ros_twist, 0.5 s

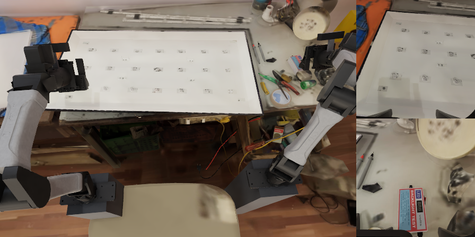R 469 -623 63, 77 4 -64, 6 -100 1, 73. L 335 346 213, 73 -2 -68, -2 -100 1, 73. Camera -165 16 839, 47 -3 -88, -8 -100 -1

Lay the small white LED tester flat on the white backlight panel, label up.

right_twist: {linear: {x: 0.067, y: 0.013, z: -0.030}, angular: {x: -0.01, y: -0.02, z: 0.09}}
right_gripper: {position: 0.073}
left_twist: {linear: {x: 0.000, y: 0.000, z: 0.000}, angular: {x: 0.00, y: 0.00, z: 0.00}}
left_gripper: {position: 0.073}
